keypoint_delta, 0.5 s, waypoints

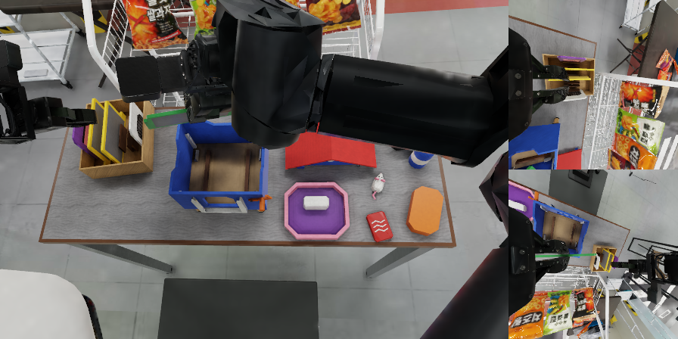R -179 543 339, -47 85 25, -16 -36 92, 6. L -451 668 409, 15 89 44, 98 -19 5, 17. Camera 839, -11 92 37, 99 12 0

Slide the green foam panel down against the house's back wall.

R494493566557521447567540440 L519520514461505511451491508
